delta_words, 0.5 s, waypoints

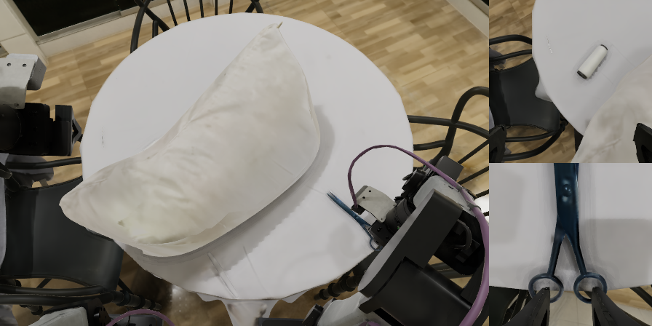R 299 748 200, 0 100 0, 72 0 69, 29. L -302 454 282, 2 87 49, 100 1 -5, 90. Camera 771, 0 89 45, 100 0 0

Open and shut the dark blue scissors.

R right 2 down 5 near 3 tipaway 0 open 1
